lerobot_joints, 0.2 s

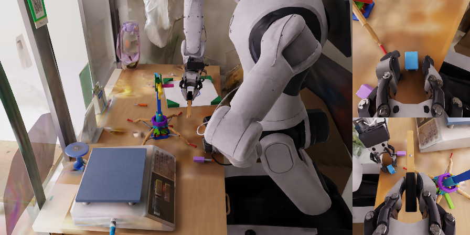R joints 35 -71 -82 -121 -13 2 -40, 264 -38 176, 2 86 -51, 100 -1 2, 20. L joints 33 -45 45 -109 38 34 24, 174 56 26, 41 -76 -50, -88 -47 -1, 40. Camera 245 1013 825, 6 -81 -58, -100 -7 0
{"right_j1.pos": 35.0, "right_j2.pos": -70.5, "right_j3.pos": -82.2, "right_j4.pos": -121.2, "right_j5.pos": -12.7, "right_j6.pos": 2.3, "right_j7.pos": -40.1, "right_grip.pos": 17, "left_j1.pos": 32.8, "left_j2.pos": -45.3, "left_j3.pos": 45.1, "left_j4.pos": -108.5, "left_j5.pos": 38.4, "left_j6.pos": 33.9, "left_j7.pos": 24.4, "left_grip.pos": 33}

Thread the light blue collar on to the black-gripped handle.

{"right_j1.pos": 35.0, "right_j2.pos": -70.5, "right_j3.pos": -82.2, "right_j4.pos": -121.2, "right_j5.pos": -12.7, "right_j6.pos": 2.3, "right_j7.pos": -40.1, "right_grip.pos": 3, "left_j1.pos": 33.5, "left_j2.pos": -45.4, "left_j3.pos": 44.7, "left_j4.pos": -107.9, "left_j5.pos": 38.0, "left_j6.pos": 33.8, "left_j7.pos": 25.3, "left_grip.pos": 6}
